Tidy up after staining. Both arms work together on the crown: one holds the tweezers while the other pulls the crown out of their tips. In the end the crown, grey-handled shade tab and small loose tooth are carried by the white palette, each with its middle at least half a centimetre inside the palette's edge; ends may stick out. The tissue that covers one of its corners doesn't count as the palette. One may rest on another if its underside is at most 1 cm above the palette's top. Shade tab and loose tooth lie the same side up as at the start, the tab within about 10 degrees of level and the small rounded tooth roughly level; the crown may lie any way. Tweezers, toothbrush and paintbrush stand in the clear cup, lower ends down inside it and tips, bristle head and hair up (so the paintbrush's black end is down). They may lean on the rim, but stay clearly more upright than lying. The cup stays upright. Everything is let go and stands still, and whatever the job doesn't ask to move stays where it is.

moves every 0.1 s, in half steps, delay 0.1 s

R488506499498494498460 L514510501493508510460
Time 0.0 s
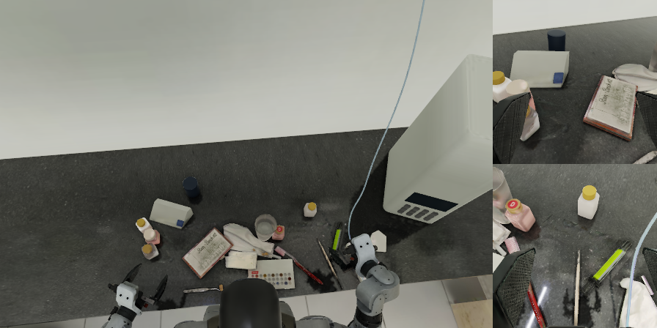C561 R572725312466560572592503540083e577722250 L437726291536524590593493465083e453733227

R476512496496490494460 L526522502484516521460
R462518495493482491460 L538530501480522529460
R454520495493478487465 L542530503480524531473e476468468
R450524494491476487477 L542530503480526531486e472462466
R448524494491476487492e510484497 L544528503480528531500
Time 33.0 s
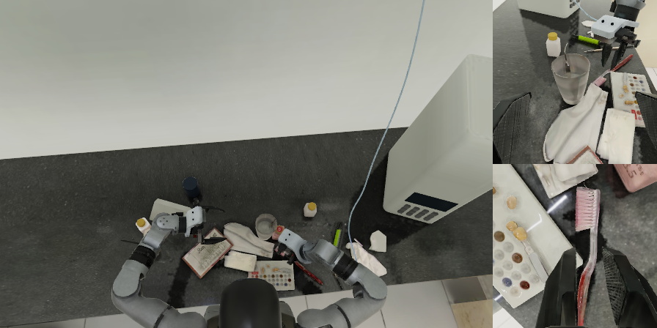C561 R538759309469594513558508581018e579702275 L487722323595531511512498401082e431695274

R504496506
R502498504
hold
hold
hold
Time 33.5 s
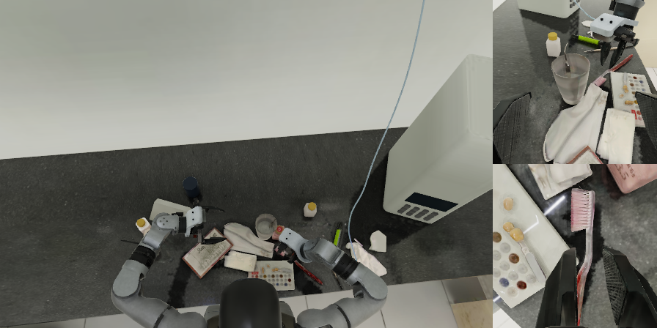C561 R538758310470594514558507581018e579702275 L487722323595531511512498401082e431695274

hold
R498514502
R498526502500498500500
R498534500
R500532494
R500528494
R498526494
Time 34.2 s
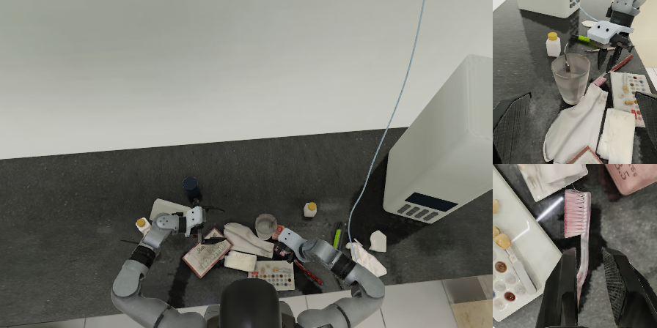C561 R538762311470594515558505581018e579704276 L487722323595531511512498401082e431695274

R498520494
R498514494
R499510492496498502481
R499508492496498502481
R499506492496498500494
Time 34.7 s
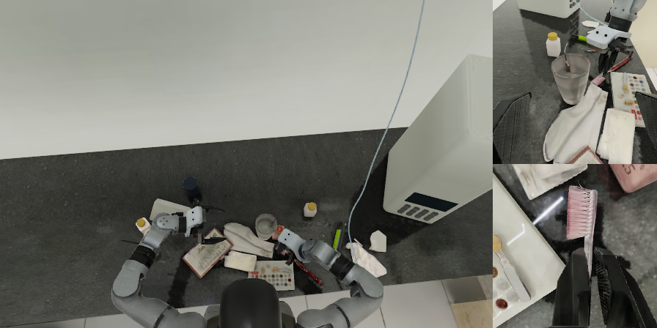C561 R538765311469594515558506581006e578705275 L487722323595531511512498401082e431695274

R501506492496500500494
R501506492496500500494
R499492492
R499478492
R498466494
R496456502
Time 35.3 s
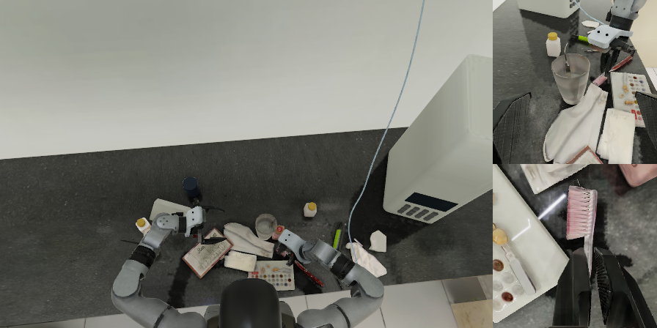C561 R539764310470595513558507581006e578704275 L487722323595531511512498401082e431695274

R496468502
R496482502
R496492502
R496492504
R496492504
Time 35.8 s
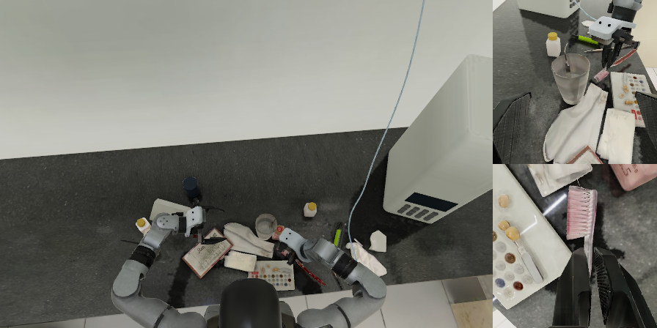C561 R539759310470595512558508581006e579702276 L487722323595531511512498401082e431695274

R496494504
R498494504
R498496504
hold
hold
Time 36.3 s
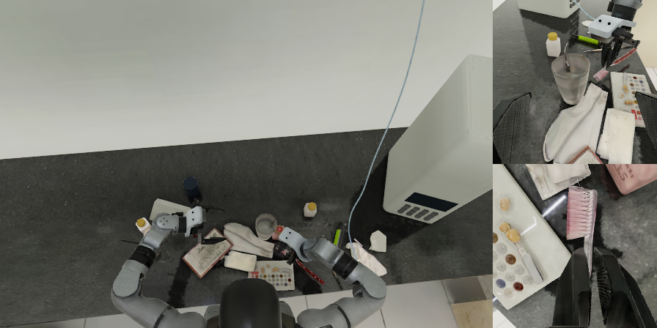C561 R538759310469594513558507581006e579702275 L487722323595531511512498401082e431695274

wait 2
R494478504512504505494
R489454507521508512494
R485432507529512518494
R479420513535512521494
R477414514536514523494
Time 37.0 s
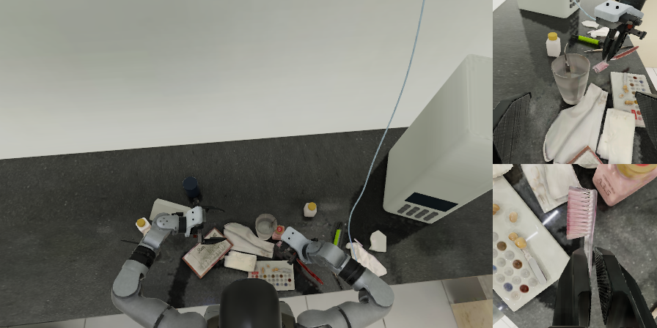C561 R538753311466591524561502579006e582700272 L487722323595531511512498401082e431695274

R475410514538514525494
R475410514538514525494
R473408516540512525494e511470457
R475406518540514525494e507478460
R478402522542514523494
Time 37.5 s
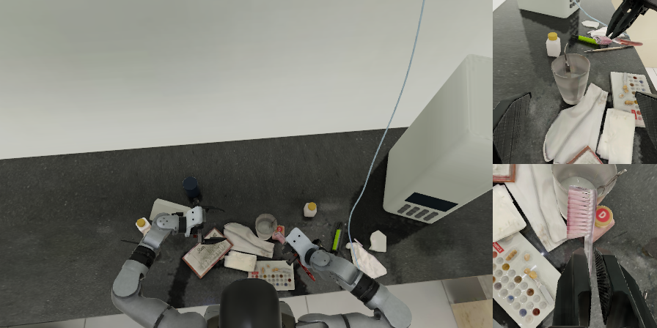C561 R534734313457573553571492570006e586691261 L487722323595531511512498401082e431695274

R478402526545514521494
R476406528543514521494
R476418532539516521494
R475432536537516521494
R471450546532516522494
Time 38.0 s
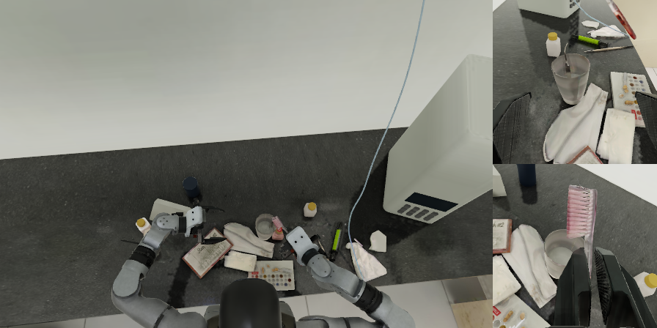C561 R529715318454547575579483559006e586691257 L487722323595531511512498401082e431695274

R470468554528518522494
R483494541515514513494
R487514547510514507494
R482508561516514507494
R473500566520514507494
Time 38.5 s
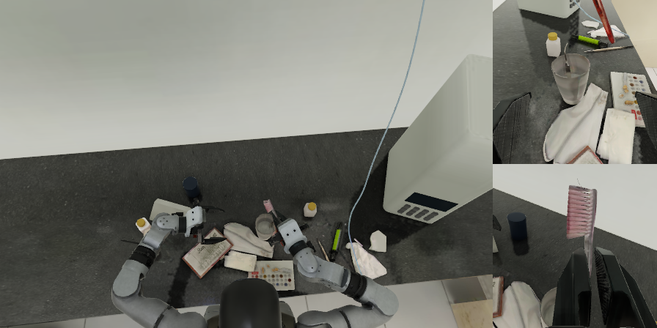C561 R520704329455519587586485548006e582701270 L487722323595531511512498401082e431695274

R477506571520516505494
R473504572522516508494
R473502568524516508494
R487530541518512503494
R497560516512508501494
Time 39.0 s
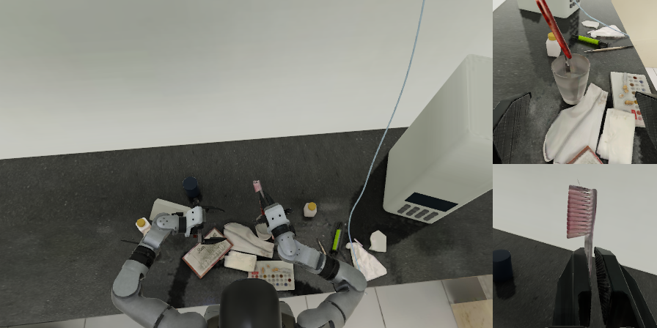C561 R512703342461504592591487539006e571712281 L487722323595531511512498401082e431695274

R500550502508504501494
R499548492508500499494
R501552486
R501548486
R497538488e494528473
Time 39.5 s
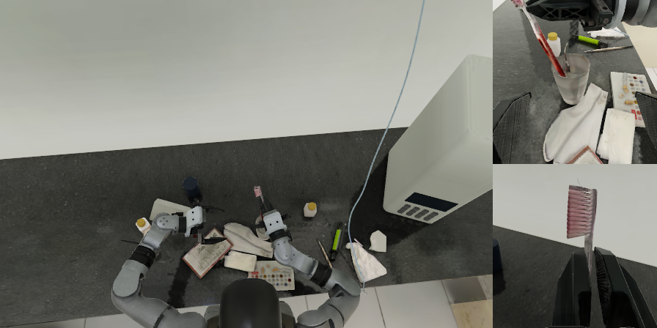C561 R513716344466500594593486534006e569720276 L487722323595531511512498401082e431695274

R497536488e492526475
R499534488
R501524490
R495524488
R495522490
